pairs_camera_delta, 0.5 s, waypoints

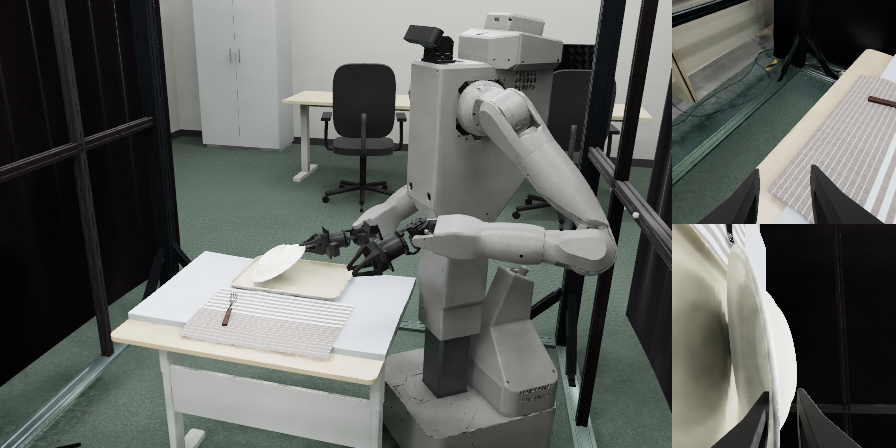R -113 79 2105, -95 19 -24, -12 -95 -29, 17. L 46 122 1645, -87 47 -17, -36 -34 87, 31. Camera 906, 0 -94 -34

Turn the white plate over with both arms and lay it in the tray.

R: position x=+10 y=+37 z=+15 rotation rx=+1.5 ry=+5.7 rz=-16.4 grip=+38 | L: position x=+0 y=+0 z=+0 grip=+1
